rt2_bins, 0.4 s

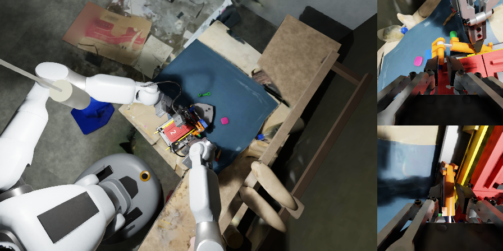R 526 11 50, 9 32 -94, -24 93 29, 25. L 573 49 92, 33 -75 -58, -85 2 -52, 16. Camera 463 -40 1087, 8 11 -99, 81 -59 0

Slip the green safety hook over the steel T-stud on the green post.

0 127 122 163 141 139 102 101 125 153 163 141 109 109 183
